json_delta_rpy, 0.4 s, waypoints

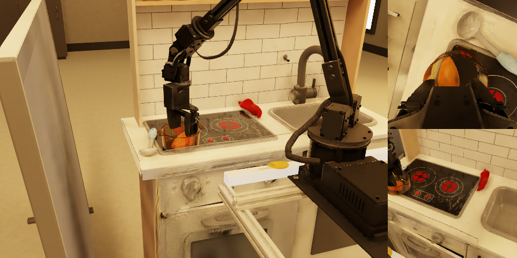R 252 193 119, -1 -1 -100, 92 39 -1, 44. Camera -479 381 442, 88 -26 -40, -28 -96 1

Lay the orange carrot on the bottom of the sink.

{"arm": {"position": {"x": 2.3, "y": 1.6, "z": -22.6}, "rotation": {"roll": 0.3, "pitch": -0.4, "yaw": -0.3}}}
